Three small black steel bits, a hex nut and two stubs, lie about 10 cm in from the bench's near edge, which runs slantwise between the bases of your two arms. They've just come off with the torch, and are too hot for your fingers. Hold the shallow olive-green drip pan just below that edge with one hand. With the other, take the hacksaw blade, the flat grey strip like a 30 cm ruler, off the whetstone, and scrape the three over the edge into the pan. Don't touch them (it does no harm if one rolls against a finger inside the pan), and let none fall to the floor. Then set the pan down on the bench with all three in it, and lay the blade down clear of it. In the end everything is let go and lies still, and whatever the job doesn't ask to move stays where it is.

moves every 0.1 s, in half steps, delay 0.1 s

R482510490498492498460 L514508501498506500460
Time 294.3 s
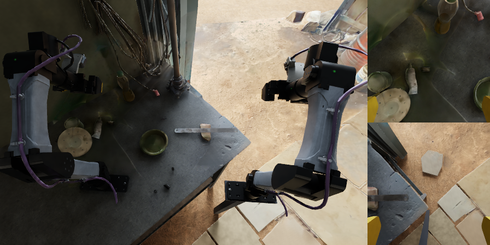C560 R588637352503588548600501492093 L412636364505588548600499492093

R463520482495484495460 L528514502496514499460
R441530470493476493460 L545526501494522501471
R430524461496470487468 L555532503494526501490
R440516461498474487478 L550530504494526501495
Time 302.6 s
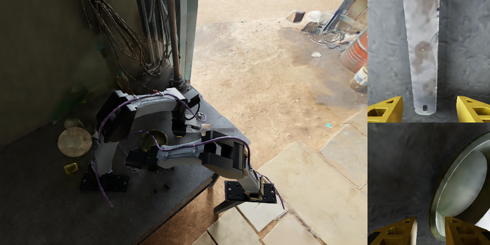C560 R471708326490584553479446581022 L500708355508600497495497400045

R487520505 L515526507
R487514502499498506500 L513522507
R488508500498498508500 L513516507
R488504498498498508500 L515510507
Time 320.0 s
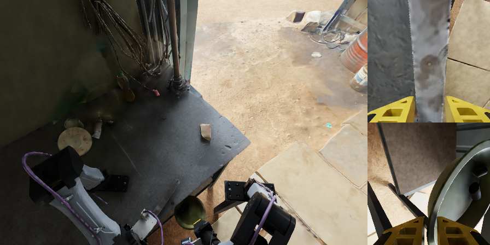C560 R515728254464579549460439569007 L459707241498600503582503443024

R482498498510498492494 L497514493493498494490
R487500504510498492494 L497510493495498495490
R487498502509498494494 L497514495495498495490
R487498502509498494494 L495518497
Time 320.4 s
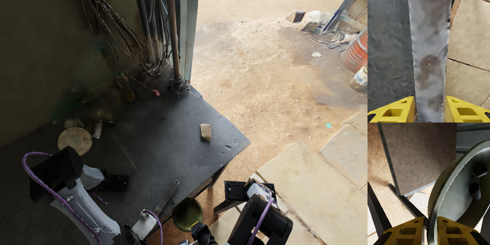C560 R513728253465579550460439568007 L459708240499600501583501444024

R484500501509498494494 L492524498
R487500502509498494494 L494520499
R491500504507498493494 L495514497
R494498509507498493494 L495512497
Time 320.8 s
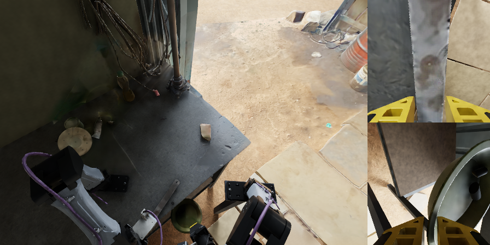C560 R512728252464579550460439568007 L459710240500600500583500444024

R494498509507498493494 L492512498
R494498509507498493494 L492512500
R494498507507498495494 L492512500
R495500505507498495494 L492510500
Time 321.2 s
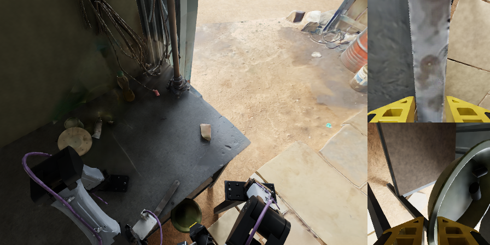C560 R511728252465579551459438567007 L459711240500600500583500444024

R497500504505500497494 L496504499
hold
hold
hold
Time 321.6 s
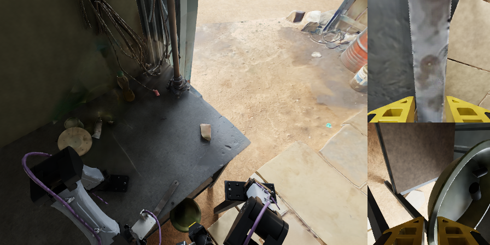C560 R511728253466578552457438565007 L458711240501600499583499445024

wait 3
L498500502500508502490
L498500502500516502490
L495500503500522502490
L495498505500528500490
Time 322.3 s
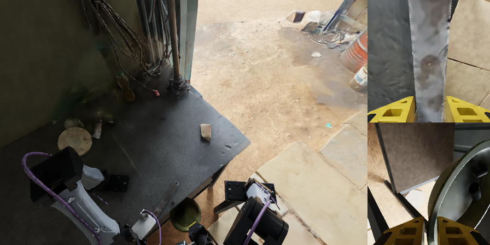C560 R511728253466578553457438565007 L458712240500600500581500442024

L495498505500530500490
L497496504498532500490
L498494502498532500490
L498494502498532500490
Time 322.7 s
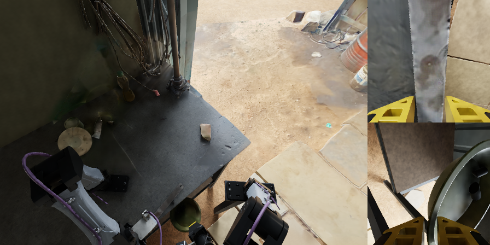C560 R511728253466578553457438565007 L457712241500600501574501433024

L498492502496532499490
L496492501496532499490
L498492500496524499490
L498492498496518499490
